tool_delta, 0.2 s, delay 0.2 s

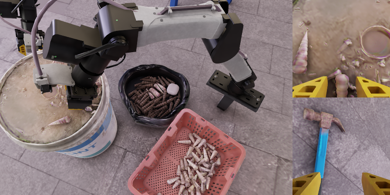R -484 658 550, -22 86 -46, -82 -42 -38, 47. L -201 462 236, -58 79 -19, -30 0 95, 32. Camera 845, -1 89 45, 100 1 0

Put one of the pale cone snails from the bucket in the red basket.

R500500500500500500501 L498500502500499500487
